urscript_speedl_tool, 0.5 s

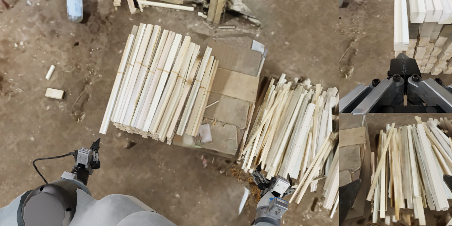R 380 1089 118, 35 55 76, 91 0 -42, 101. L -261 1088 219, 23 49 84, 96 0 -26, 0. Camera 1330, 0 96 28, 100 0 0

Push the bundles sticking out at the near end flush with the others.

speedl(in_tool([0.000, 0.000, 0.000, 0.00, 0.00, 0.00]), a=5) # right
rq_move(0) # right
speedl(in_tool([0.018, -0.002, 0.047, 0.00, 0.00, 0.00]), a=5) # left
rq_move(255) # left
